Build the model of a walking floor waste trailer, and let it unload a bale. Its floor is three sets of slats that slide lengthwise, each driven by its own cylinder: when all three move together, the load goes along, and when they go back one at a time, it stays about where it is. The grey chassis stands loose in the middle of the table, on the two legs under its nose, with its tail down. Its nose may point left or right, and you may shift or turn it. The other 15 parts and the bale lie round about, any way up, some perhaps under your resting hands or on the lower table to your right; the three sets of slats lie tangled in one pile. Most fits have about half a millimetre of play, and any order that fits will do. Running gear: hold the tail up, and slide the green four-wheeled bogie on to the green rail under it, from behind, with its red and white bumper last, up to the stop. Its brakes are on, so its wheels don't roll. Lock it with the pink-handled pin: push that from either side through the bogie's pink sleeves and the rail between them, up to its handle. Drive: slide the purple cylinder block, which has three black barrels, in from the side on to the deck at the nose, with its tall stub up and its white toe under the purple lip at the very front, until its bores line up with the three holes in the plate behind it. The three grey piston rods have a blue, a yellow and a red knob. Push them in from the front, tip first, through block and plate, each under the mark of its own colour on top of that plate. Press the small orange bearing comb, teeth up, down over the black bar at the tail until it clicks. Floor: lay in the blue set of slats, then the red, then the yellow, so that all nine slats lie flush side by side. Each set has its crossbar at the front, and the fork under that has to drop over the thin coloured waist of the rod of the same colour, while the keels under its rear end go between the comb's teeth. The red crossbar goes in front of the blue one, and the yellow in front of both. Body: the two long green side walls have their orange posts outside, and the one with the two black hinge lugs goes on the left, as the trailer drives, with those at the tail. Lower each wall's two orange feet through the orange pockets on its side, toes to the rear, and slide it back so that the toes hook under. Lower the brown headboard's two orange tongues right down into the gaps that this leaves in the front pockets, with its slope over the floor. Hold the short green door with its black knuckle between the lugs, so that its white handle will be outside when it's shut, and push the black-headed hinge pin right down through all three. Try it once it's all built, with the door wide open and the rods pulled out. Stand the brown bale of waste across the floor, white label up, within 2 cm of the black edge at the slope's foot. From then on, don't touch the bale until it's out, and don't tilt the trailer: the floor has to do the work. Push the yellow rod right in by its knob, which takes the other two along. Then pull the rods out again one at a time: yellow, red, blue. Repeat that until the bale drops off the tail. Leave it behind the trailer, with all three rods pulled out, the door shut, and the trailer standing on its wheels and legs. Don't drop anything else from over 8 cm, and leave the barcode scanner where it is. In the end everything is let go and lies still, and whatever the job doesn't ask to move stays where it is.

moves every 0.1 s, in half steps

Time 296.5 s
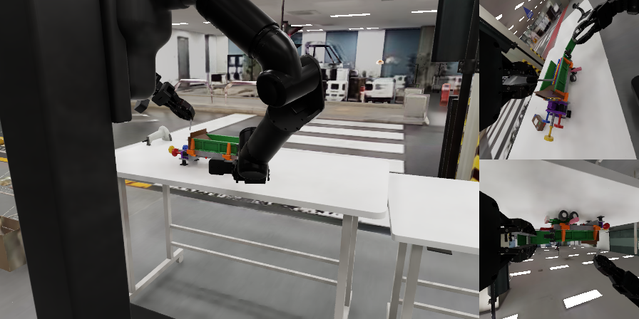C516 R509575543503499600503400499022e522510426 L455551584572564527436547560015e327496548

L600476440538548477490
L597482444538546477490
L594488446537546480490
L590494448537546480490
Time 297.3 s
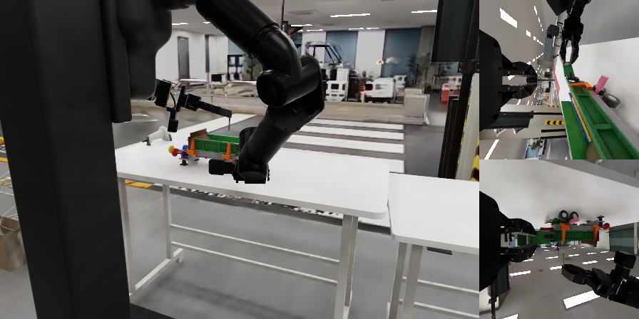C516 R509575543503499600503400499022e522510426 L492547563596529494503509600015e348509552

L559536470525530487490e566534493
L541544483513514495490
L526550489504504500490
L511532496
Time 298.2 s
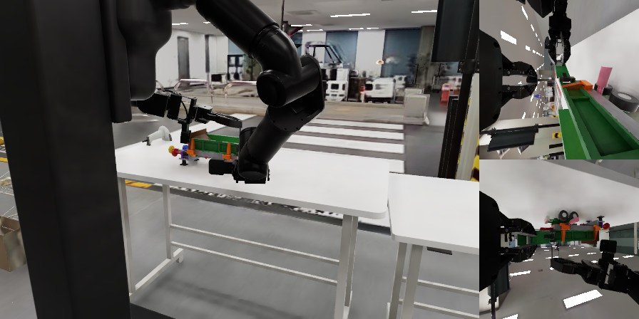C516 R509575543503499600503400499022e522510426 L500555559596525488513500599015e358514550

L496508498
L496512498499500503490
L496512498
L497508499
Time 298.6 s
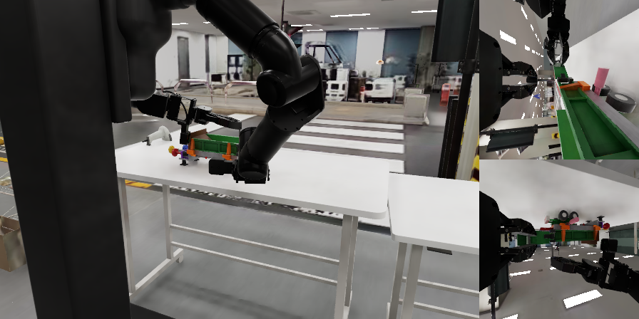C516 R509575543503499600503400499022e522510426 L500556558596526487513500599015e358515549

L498504501
L498504501
hold
hold
hold
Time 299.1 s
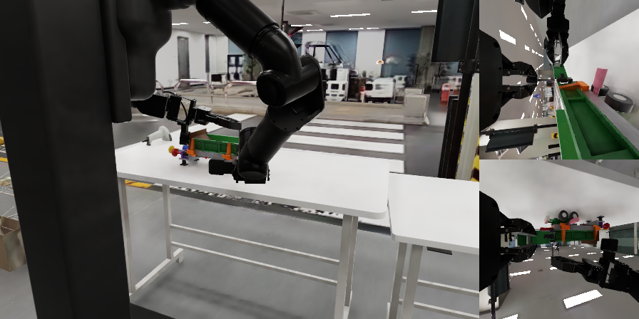C516 R509575543503499600503400499022e522510426 L499556558596526487513500599015e358515549

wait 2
L500498500
hold
L500496500
L502494499499500498490
L503496501
L503500501
L502506499
L502506499
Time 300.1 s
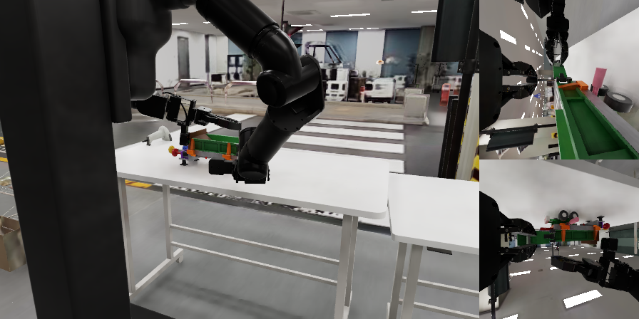C516 R509575543503499600503400499022e522510426 L499557559596526488513500599015e358515549

L502506499
L502506499
L501510497
L501512497
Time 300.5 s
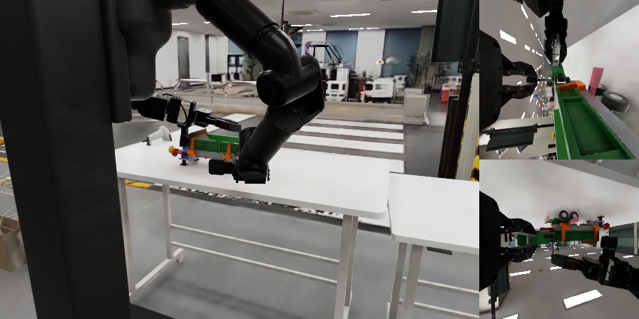C516 R509575543503499600503400499022e522510426 L499559559596526488513500599015e358515549

L501514497
L501514497
L501514497
L502514499
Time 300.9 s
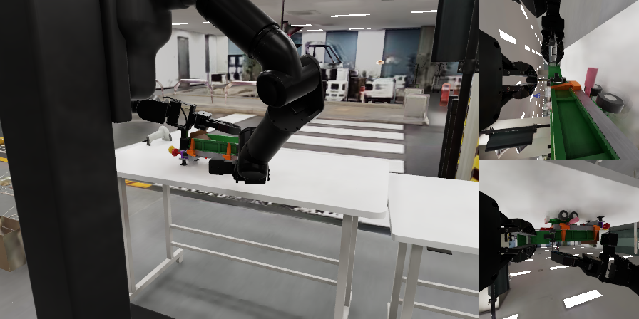C516 R509575543503499600502400499022e522510426 L499561559596526488513500599015e359516548

L502512499
L502514499
L502516499
L500514500
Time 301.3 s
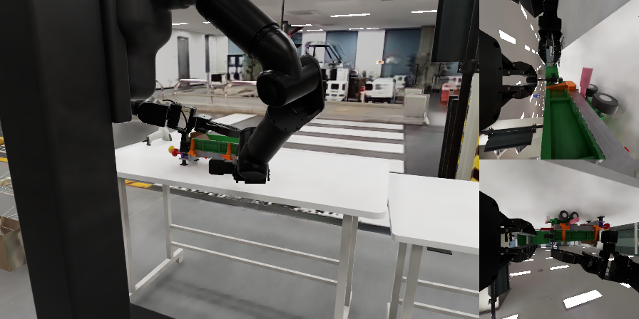C516 R509575543503499600502400499022e522510426 L499564559596526488513500599015e360517547

L500512500
L502514499
L502514499
L502514499
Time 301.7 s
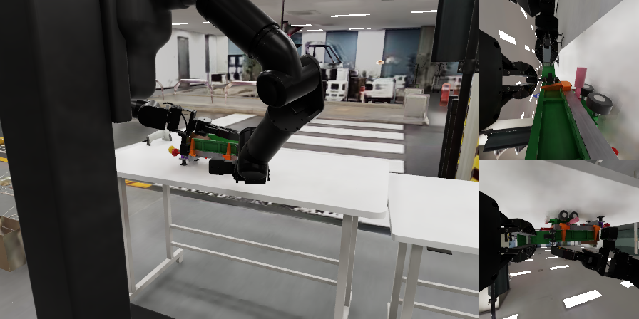C516 R509575543503499600502400499022e522510426 L499567559596526488513500599015e361518546

L502512499
L502512499
L502510499
L502508499
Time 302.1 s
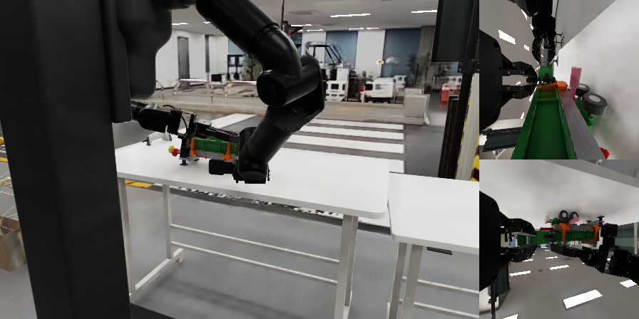C516 R509575543503499600502400499022e522510426 L499569559596526488513500599015e362519546

L502506499
L502506499
L502506499
L502506499
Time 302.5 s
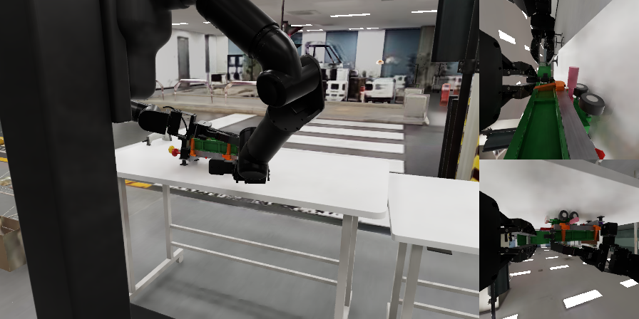C516 R509575543503499600502400499022e522510426 L499570559596526487513500599015e362519545

L502508499
L502510499
L500500500
L500500500500500500490
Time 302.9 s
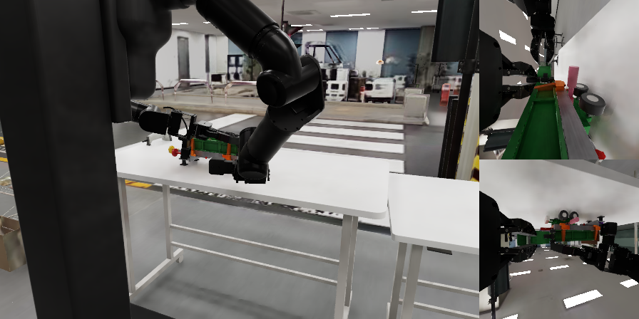C516 R509575543503499600502400499022e522510426 L499570559596525487513500599015e363519545

hold
hold
hold
hold
R500500500500502500521 L500500500500500500522
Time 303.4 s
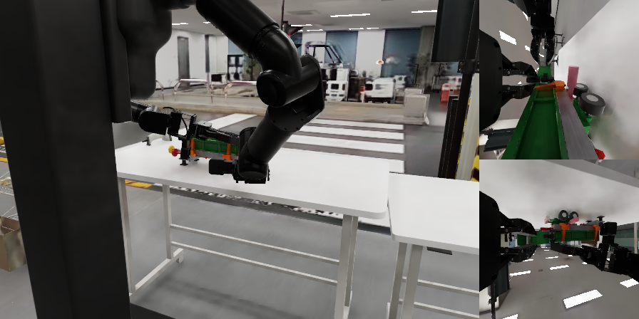C516 R509575543503499600502400499022e522510426 L499570559596525487513500599015e363519545

R500500500500502500521 L500500500500500500522
R500500500500500500519 L500502500500500500519
R502502499499500498508 L500500500500500500508
hold
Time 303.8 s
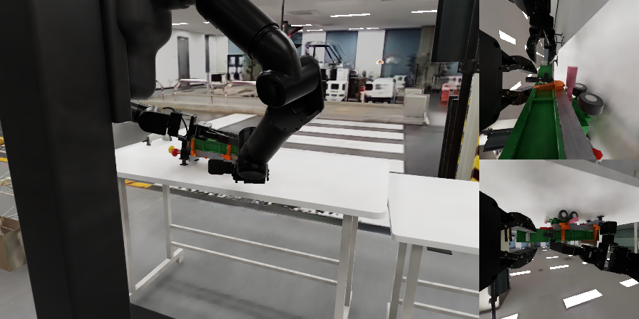C516 R509575543503499600502400499041e522510426 L499570559596525488513500599035e363519545

hold
hold
hold
R501492478 L476484503
R499486456 L453468507
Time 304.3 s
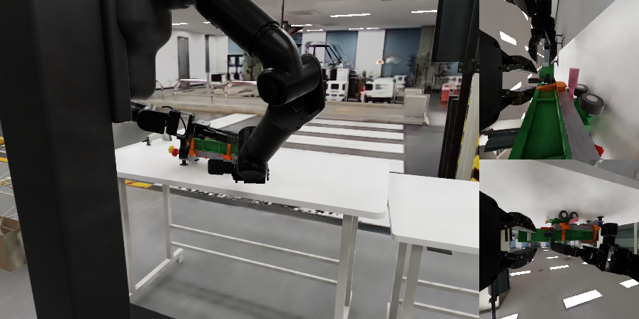C516 R509574540504499600502400499041e523509424 L496568559596525487513500599035e359518546

R499482444 L432456527498494504500
R499480444 L428448539495488508500
R500482453 L423452558489474521500
R500486461 L426458567484462531500
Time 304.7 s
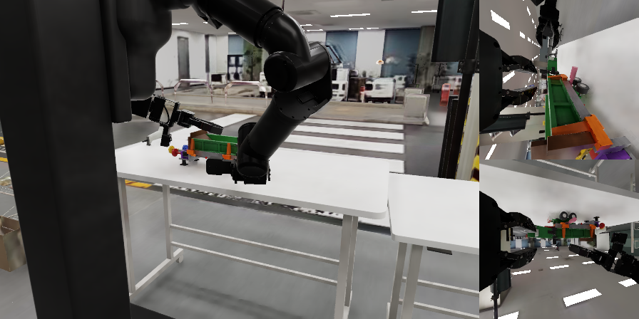C516 R509571530503499600502400499041e525503419 L480562569593537500497508600035e344509549

R499490479 L431462572484458535500
R501496495 L432472573484458535500
R504498502 L432484578484456535492
R503498501 L433494582484454535492
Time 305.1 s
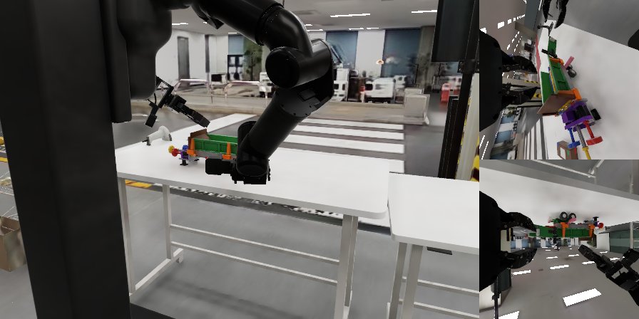C516 R508571528503500600502400500041e526501418 L465559584576562521462516591032e338501553

L435504583484456535490
L436512585483456538493
L435526586481454539493
L437534586482452536495e563510520
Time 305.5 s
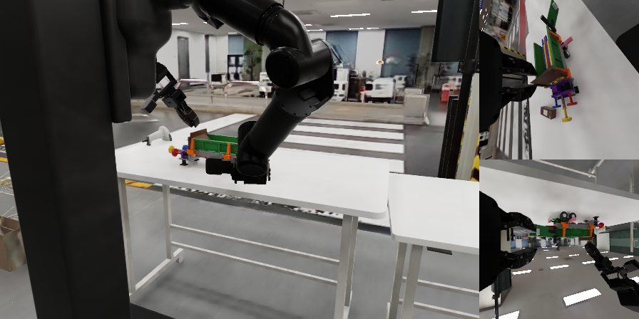C516 R509570528504499600502400499041e526501418 L451564600547583531431512571023e346500558

L438552579482454536500e569514517
L443562572483456534500
L453564558486466527500
L462566541489476521500
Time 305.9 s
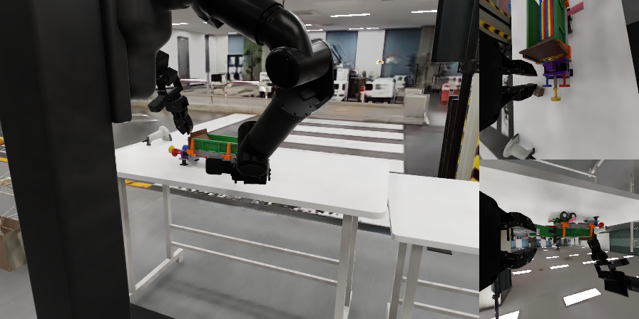C516 R509570528504499600502400499041e526501418 L441575613520593531413502549021e358502561

L473560525493486511500
L483554515499494505500
L492530507
L498514497
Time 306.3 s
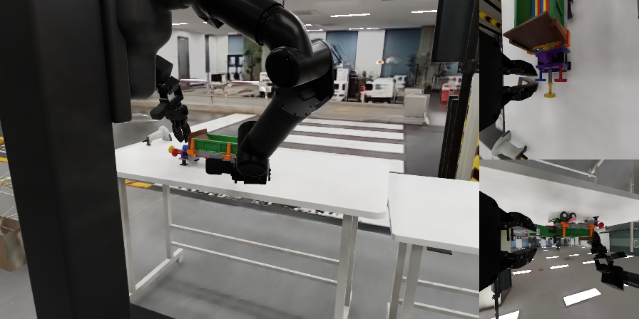C516 R509570528504499600502400499041e526501418 L439584615515594530411500546021e362503561

hold
hold
L501510502
L502520503
L499528503
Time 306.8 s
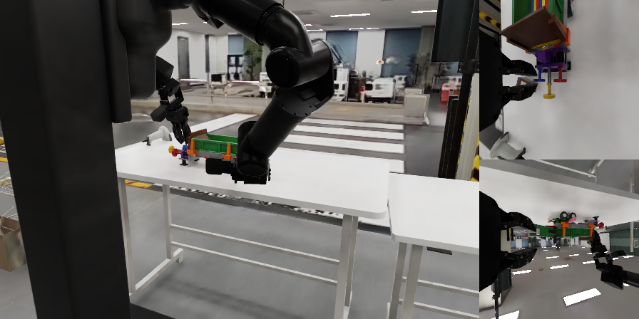C516 R509570528504499600502400499041e526501418 L439586616515594530411500546021e362503561

L497530502
L483520506
L469510511
L455502522
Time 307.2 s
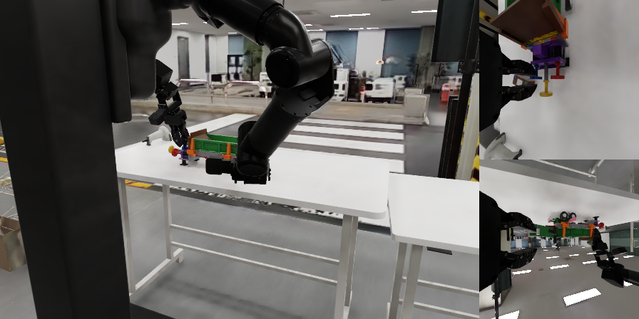C516 R509570528504499600502400499041e526501418 L436589617516594529411501546021e361503561

L448500526
L449500528
L457498526
L467498520
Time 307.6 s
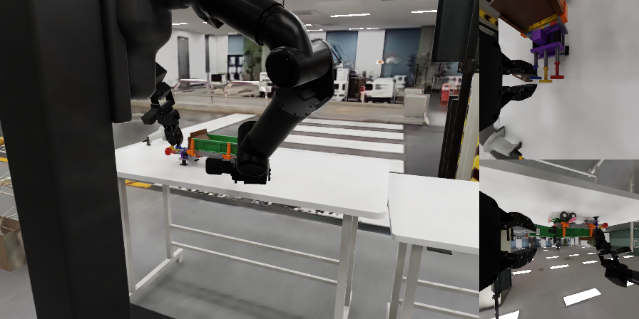C516 R509570528504499600502400499041e526501418 L428589621516594529411501546021e357501561

L469500518
L485488509
L493474504
L507468500
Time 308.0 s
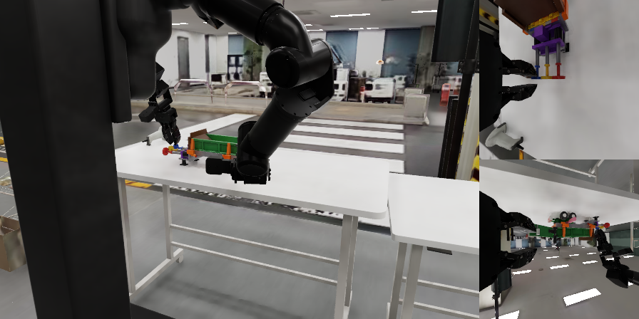C516 R509570528504499600502400499041e526501418 L426587622515594530411500545021e355500561

L515472498
L513486495
L508494498
hold
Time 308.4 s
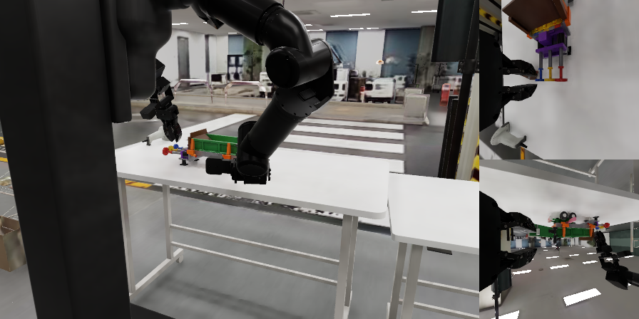C516 R509570528504499600502400499041e526501418 L427584622515594530411500545021e355500562

hold
L503468501
L504438502
L519418500487496478500
L532418490474490460500
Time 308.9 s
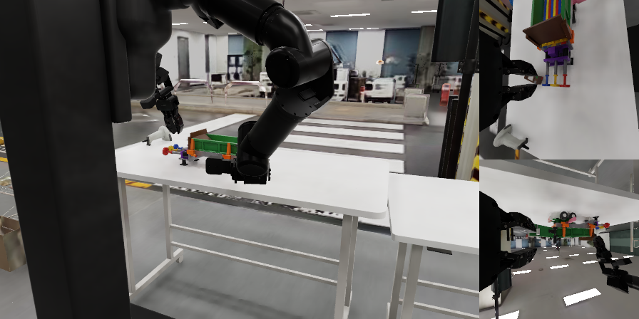C516 R509570528504499600502400499041e526501418 L431573619524594523411512544021e353497563

L529430494468482451500
L531446493466480451500
L524464493462478453500
L525468495462476453500
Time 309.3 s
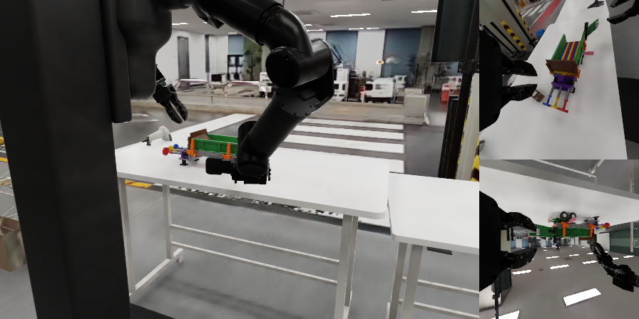C516 R509570528504499600502400499041e526501418 L439561617555583505418553523021e349496562

L521476499461472454505
L518482503462470455505
L517488509461468458508
L517492509459466459506
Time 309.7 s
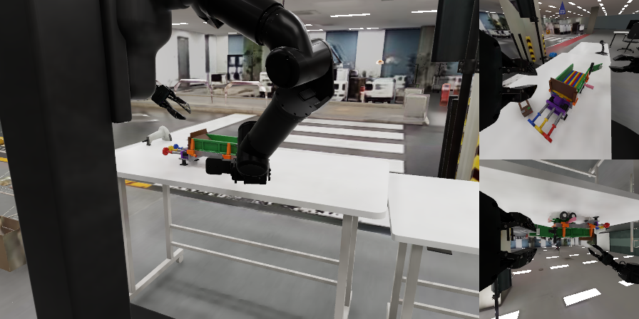C516 R509570528504499600502400499041e526501418 L444555617579561499439579489026e348501559

L511496514460462461509
L508502516460460464507
L507506519459460466510
L505508520458458469507
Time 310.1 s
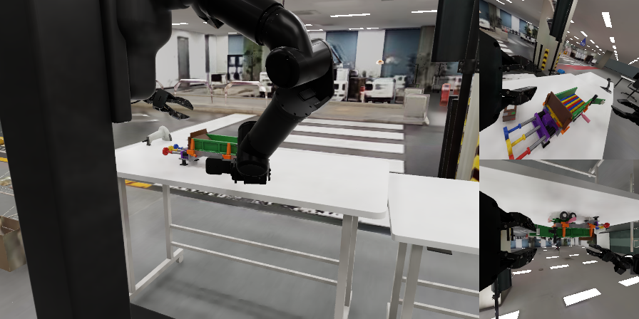C516 R509570528504499600502400499041e526501418 L446554622592539509470583452036e348509552

L498512524459456474511
L499512522460456475508
L497514523459454478511
L496518521458454481507
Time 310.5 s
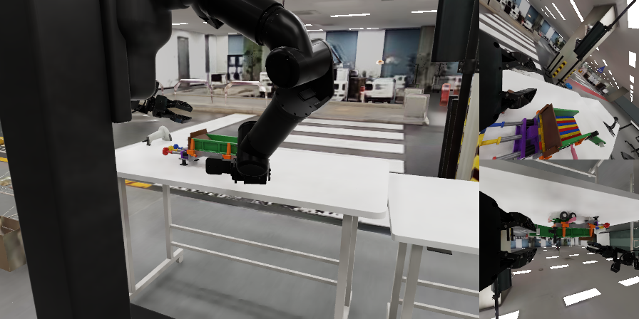C516 R509570528504499600502400499041e526501418 L445557628591529531504566425047e345517541

L493520520456454485509
L492522519455452487506
L490526518456452493508
L491530512456456496506
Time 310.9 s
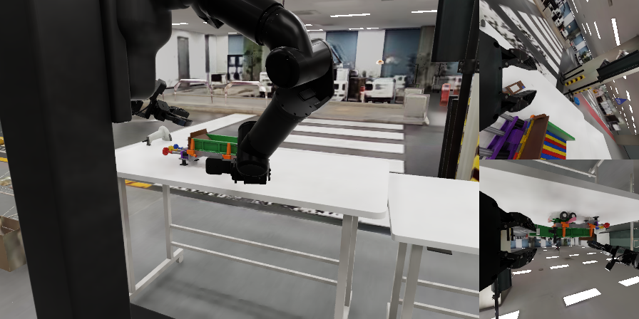C516 R509570528504499600502400499041e526501418 L443563633578537550537538415056e345522532

L487534510453456500505
L488538507453456503500
L490546503452460505500
L493552504451462508500
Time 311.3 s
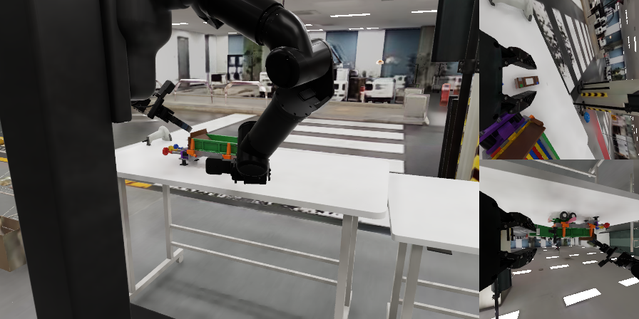C516 R509570528504499600502400499041e526501418 L440574633559559555562510422059e354526530

L498556508461470509500
L505562509469478507500
L507562512483488503500
L512552516494496501500
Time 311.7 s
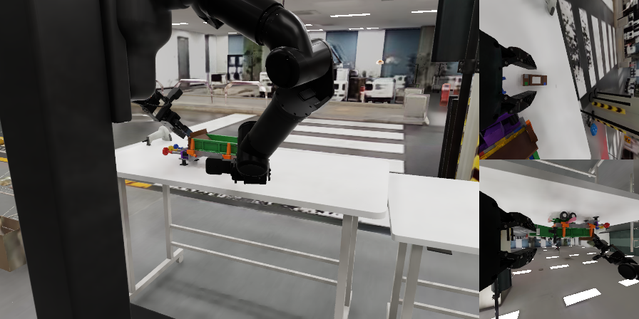C516 R509570528504499600502400499041e526501418 L441586636550570550571500430059e366526535

L506532510e507492515
L503512501e497494511
L498500504
hold
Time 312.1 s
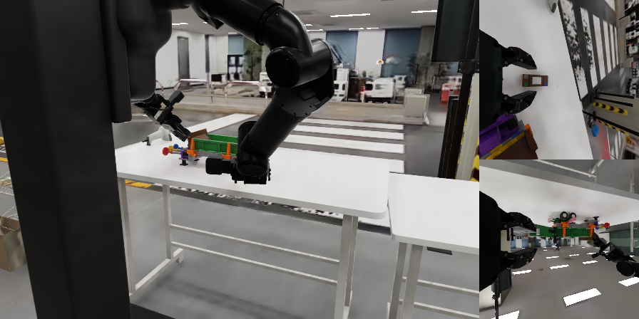C516 R509570528504499600502400499041e526501418 L442588636550571550571499430059e367525537

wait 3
L508518505500502500500
L514534508
L517544509
L519540512
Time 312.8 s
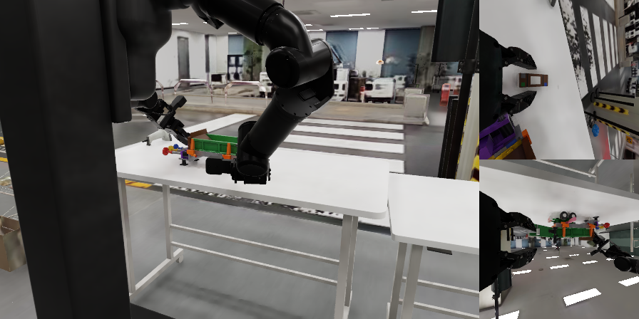C516 R509570528504499600502400499041e526501418 L444594638550571550571500429059e370524539

L513528511
L509520507e502488520
L502510503501502502460e495490515
L495504503502502503460
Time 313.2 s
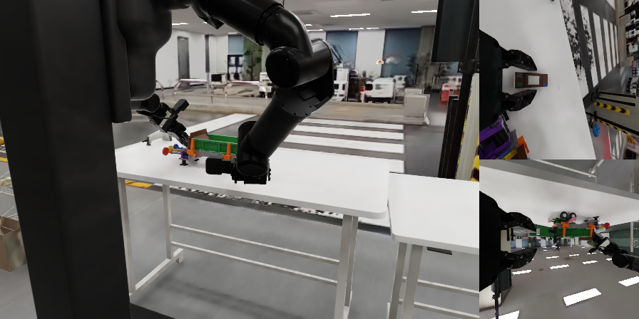C516 R509570528504499600502400499041e526501418 L446597640550571550570500429046e372522542

L499500498500500500460
L501500497500500500461
L502500499500500500461
L502500499500500500461
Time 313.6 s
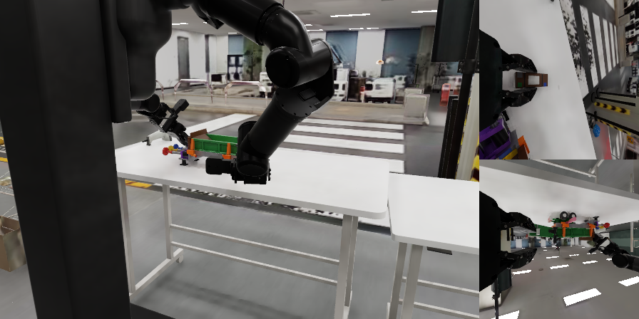C516 R509570528504499600502400499041e526501418 L446597640550571550570500429040e371522542

L500494500
L500488500
L500470500
L498456501
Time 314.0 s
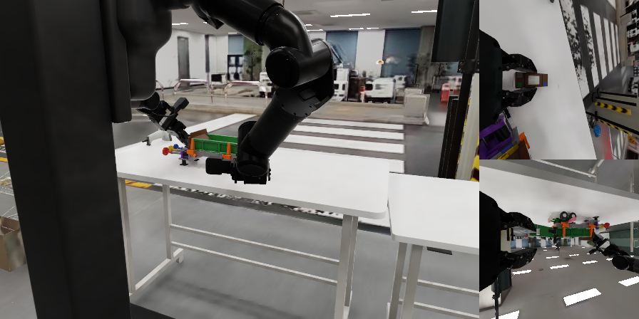C516 R509570528504499600502400499041e526501418 L445595639550571549570500429040e370522541

L503446505
L503444505e479490512
L502464503e484492512
L500482507
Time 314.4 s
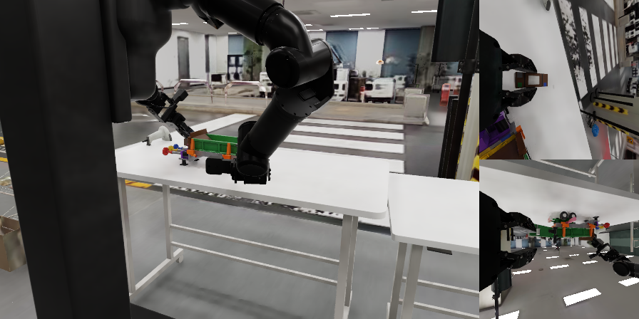C516 R509570528504499600502400499041e526501418 L445587640550571550571500429040e367521543

L503496501
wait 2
L503498501
hold
L503468498
L504438495
L509404495
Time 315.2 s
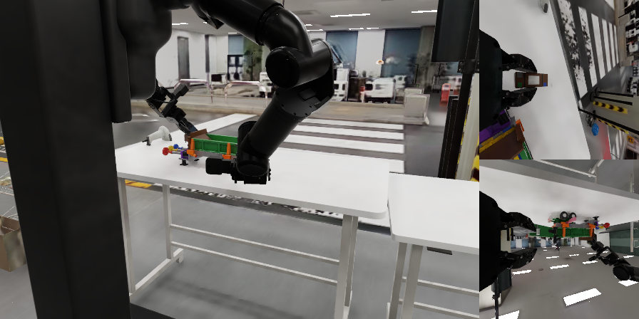C516 R509570528504499600502400499041e526501418 L446579638550572549570500429040e366521543

L508392490
L515380486502498499490
L516378484503496498490
L523378477502496496490
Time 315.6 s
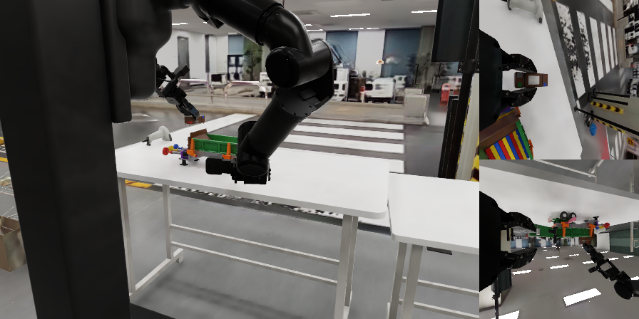C516 R509570528504499600502400499041e526501418 L448558634548572550572500430040e368520545

L523382472502496496490
L526382470502494496490e538482524
L527384467502494496490e512464544
L520388467503492501490
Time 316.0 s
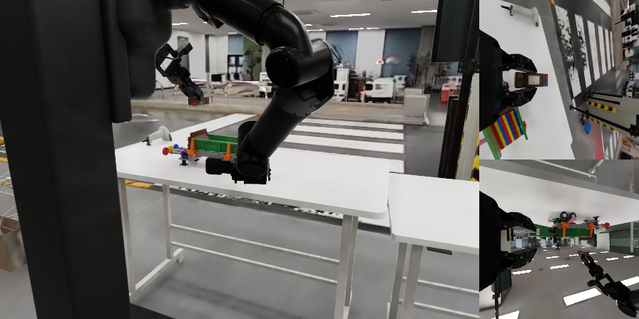C516 R509570528504499600502400499041e526501418 L454537627548570552574499433040e374516549

L520390460501488502490e518460543
L531388442500488500490e544470527
L540386427500486500490e526466531
L547410418500486500490e482458541
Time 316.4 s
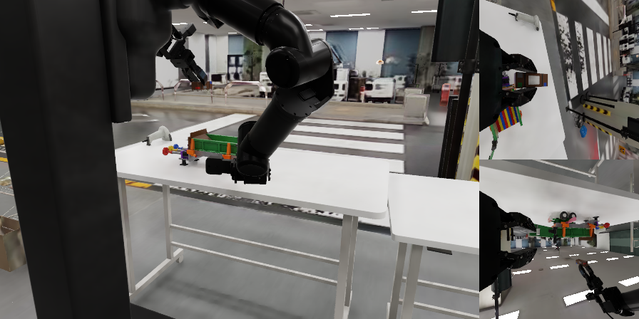C516 R509570528504499600502400499041e526501418 L460519617545569556579499439040e376510555

L542444419499486503490e446442551
L537480426503492505490
L522496459
L523514461501498502490e486476515
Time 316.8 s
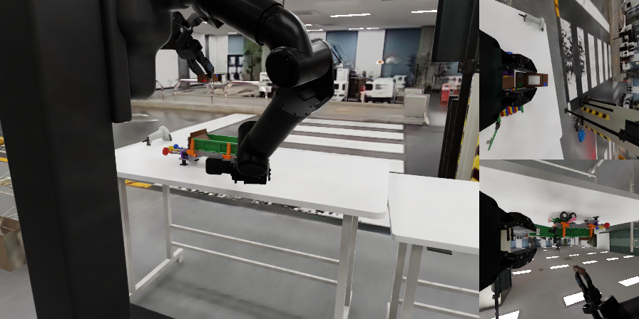C516 R509570528504499600502400499041e526501418 L466514605540570559583500444040e369501563

L524534458500492500490e488480512
L532542444503492501490
L521528462
L515536470501498502490
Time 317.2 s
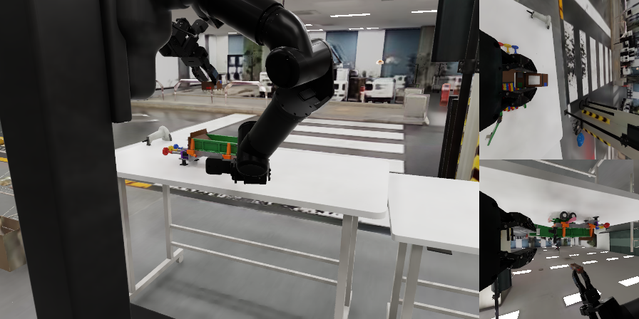C516 R509570528504499600502400499041e526501418 L471520598537569562586500448040e368499564

L515550475500494500490e506508494
L520570460498496501490e510516489
L512546474
L511546479498498501490
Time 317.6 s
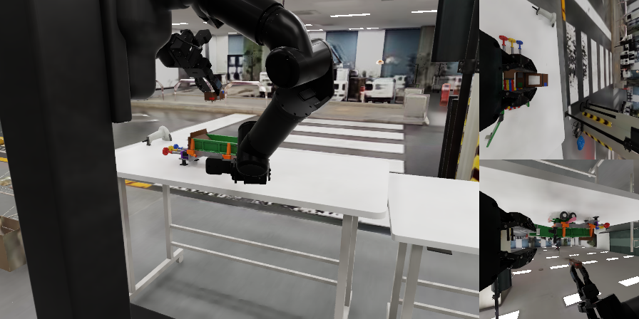C516 R509570528504499600502400499041e526501418 L474530592536569563587500450040e370502563

L513558483
L514578473498496501490
L506554483
L505554485e504512491
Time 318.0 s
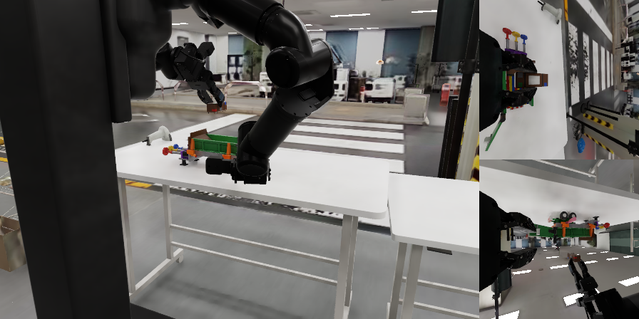C516 R509570528504499600502400499041e526501418 L476541589535569564588500453040e371508558

L507560491500496500490e503516486
L504576484
L503550486
L502542492
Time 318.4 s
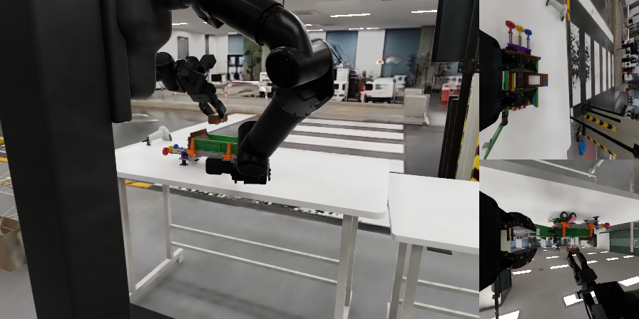C516 R509570528504499600502400499041e526501418 L477552587533569564589500454040e372511555

L503538498
L500546493
L501538495
L501524497
